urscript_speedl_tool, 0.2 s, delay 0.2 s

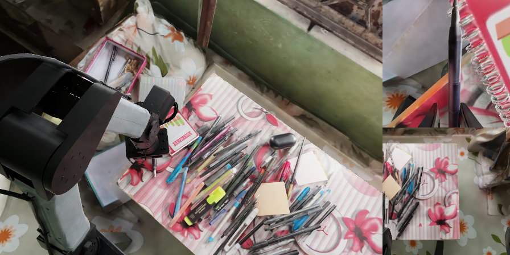R 346 356 -131, 28 89 36, 78 0 -62, 98. L -108 761 202, -2 100 2, 99 2 12, 19. Camera 774, 0 94 34, 100 0 0

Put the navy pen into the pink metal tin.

speedl(in_tool([0.000, 0.000, 0.000, 0.00, 0.00, 0.00]), a=5) # right
rq_move(0) # right
speedl(in_tool([-0.003, -0.003, -0.001, 0.00, 0.00, 0.00]), a=5) # left
rq_move(220) # left
